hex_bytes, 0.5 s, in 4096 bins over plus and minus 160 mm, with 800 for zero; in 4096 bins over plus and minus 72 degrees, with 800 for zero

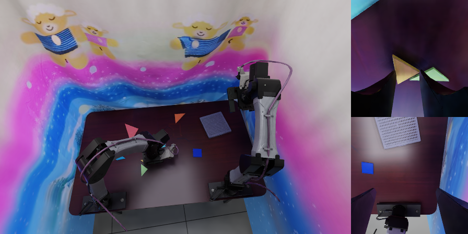R 271 684 464, -5 89 45, 100 0 10, 87. L -171 980 331, -1 100 -1, 18 0 -98, 33. Camera 1000, -2 85 53, 100 2 0

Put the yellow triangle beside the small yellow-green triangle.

8008008008008008000007F67F18258017EE7F2AC7
